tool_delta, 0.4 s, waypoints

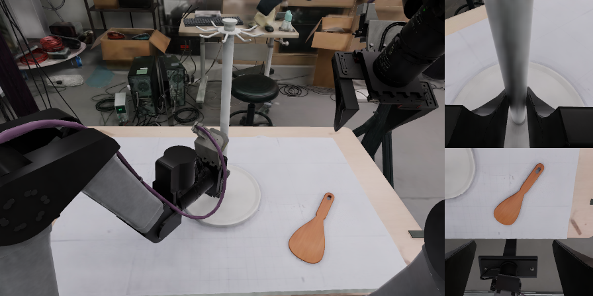R 248 247 373, -3 89 46, 100 2 4, 87. L 18 464 467, 55 16 82, 83 0 -56, 19. Camera 548, 2 64 77, 100 -3 0

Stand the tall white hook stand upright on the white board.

R500500500 L490500502500499500481
